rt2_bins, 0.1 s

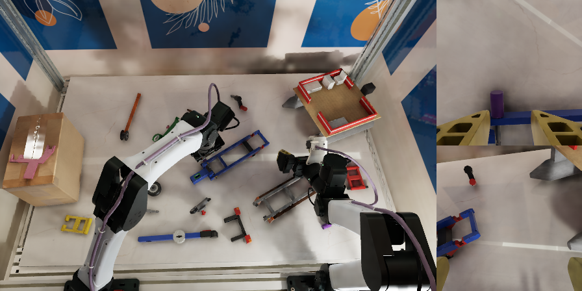R 383 -265 84, 88 24 -41, 18 -96 -20, 93. L 406 22 65, 30 4 -95, 52 -84 13, 31. Camera -37 -10 905, 48 -1 -88, -2 -100 0

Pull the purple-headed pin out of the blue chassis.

0 128 128 128 128 128 128 0 128 128 128 128 127 128 170
